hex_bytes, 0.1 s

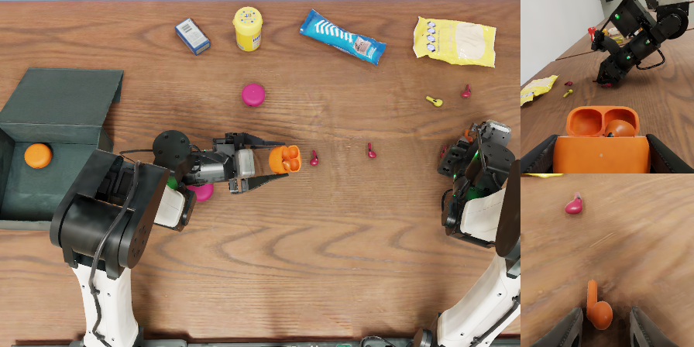R 423 893 373, 32 51 80, 93 1 -38, 29. L 37 779 294, 99 0 10, 10 25 -96, 49. Camera 906, 1 94 33, 100 -1 0

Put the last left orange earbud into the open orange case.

8067FF8038067FC7FAAAF800800800800800800954
